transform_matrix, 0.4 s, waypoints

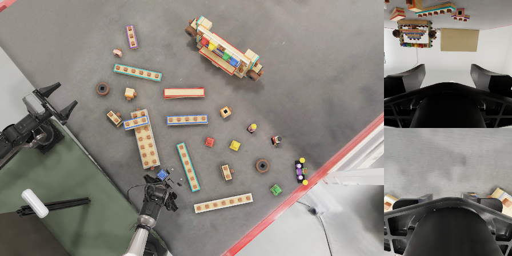R 208 -181 77, 0 1 -100, -7 100 1, 49. L 182 304 171, 99 2 -13, -2 100 -4, 86. Camera 304 -226 1498, 10 10 -99, 74 -68 0
right matrix: -0.998 -0.070 0.000 0.208 -0.070 0.998 0.007 -0.181 -0.001 0.007 -1.000 0.077; gripper: 0.049
left matrix: -0.133 -0.025 0.991 0.182 -0.039 0.999 0.020 0.304 -0.990 -0.036 -0.134 0.171; gripper: 0.086

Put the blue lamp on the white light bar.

right matrix: -0.999 -0.035 0.006 0.235 -0.035 0.999 0.013 -0.144 -0.006 0.013 -1.000 0.075; gripper: 0.050
